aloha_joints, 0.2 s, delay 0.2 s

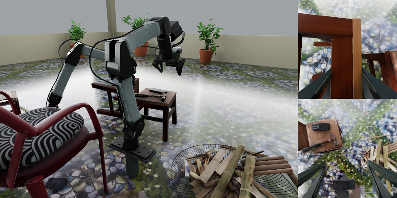R joints -13 77 98 -83 -7 -11, 275 -336 455, 48 1 -88, -1 -100 -2, 98. L joints -34 120 100 -42 -25 -35, 463 65 265, 59 12 -80, 14 -99 -5, 48. Camera -529 -705 661, 79 49 -37, 52 -85 0
[-0.591, 2.102, 1.739, -0.725, -0.443, -0.606, 0.49, -0.235, 1.338, 1.704, -1.455, -0.115, -0.189, 1.00]

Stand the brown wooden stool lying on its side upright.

[-0.420, 2.177, 2.049, -0.901, -0.066, -0.697, 0.03, -0.235, 1.338, 1.704, -1.455, -0.115, -0.189, 1.00]
